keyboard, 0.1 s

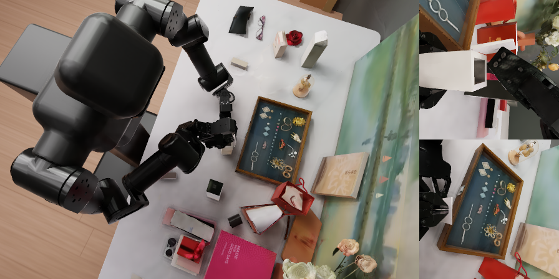R 77 1040 283, 67 74 5, 5 2 -100, 0. L 70 1140 281, 5 24 -97, -100 2 -5, 43. Camera 1198, 0 96 26, 100 0 0

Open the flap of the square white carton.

R> s1 L> x43
